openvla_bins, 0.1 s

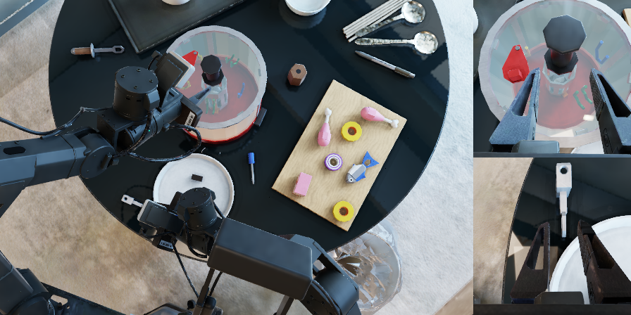R -179 112 912, -74 -23 64, 41 -90 15, 24. L -72 -133 770, 52 -53 67, 77 63 -11, 43. Camera 960, 0 -16 -99

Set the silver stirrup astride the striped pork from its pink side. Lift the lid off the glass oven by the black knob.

125 126 132 128 128 128 59 130 124 130 128 128 128 108
